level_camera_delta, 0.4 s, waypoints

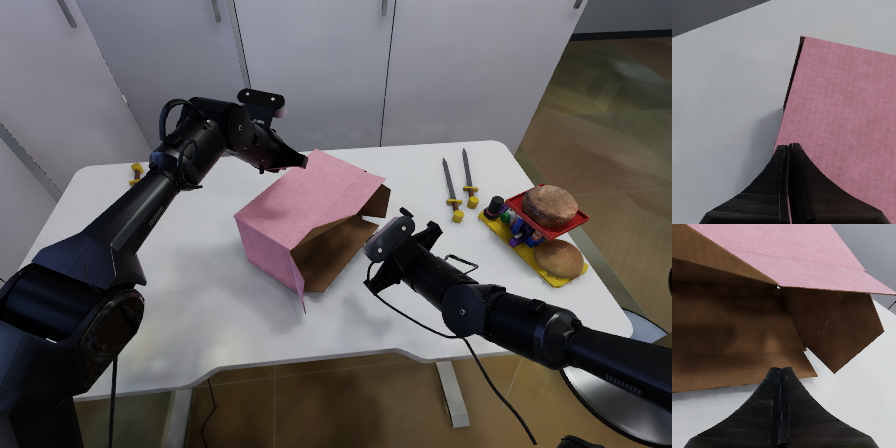R 75 466 367, -38 43 82, 75 -38 55, 0. L -102 414 512, 22 77 60, 94 0 -35, 0. Camera 607, 0 76 65, 100 0 0

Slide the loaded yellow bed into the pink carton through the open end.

R453573506465525531500 L500500500
